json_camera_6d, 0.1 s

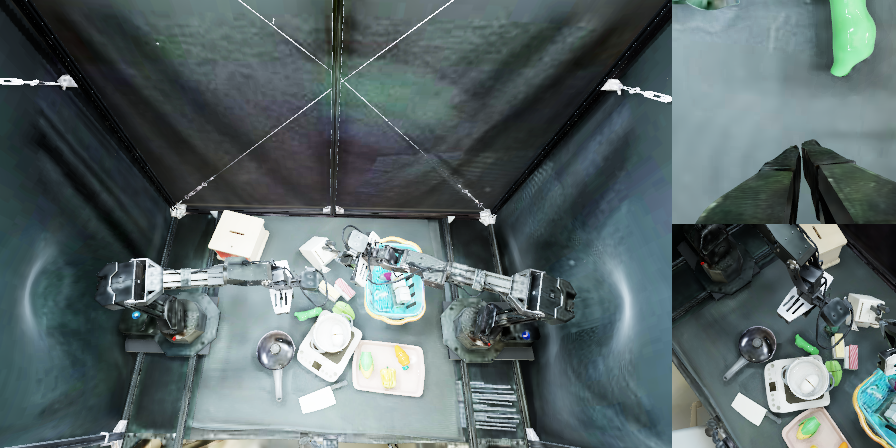R 11 100 1030, -77 2 64, -33 84 -43, 0. L -145 218 1104, 19 42 89, 11 89 -45, 0. Camera 1229, 2 -45 -89
{"right": {"position": [0.011, 0.100, 1.030], "rotation": [0.542, 0.547, 0.638, -0.334, 0.837, -0.433], "gripper": 0.000}, "left": {"position": [-0.145, 0.218, 1.104], "rotation": [0.977, -0.177, -0.121, 0.105, 0.888, -0.447], "gripper": 0.000}}

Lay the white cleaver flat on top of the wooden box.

{"right": {"position": [0.011, 0.100, 1.030], "rotation": [0.543, 0.548, 0.637, -0.335, 0.837, -0.434], "gripper": 0.001}, "left": {"position": [-0.116, 0.232, 1.085], "rotation": [0.970, -0.201, -0.138, 0.122, 0.890, -0.440], "gripper": 0.026}}
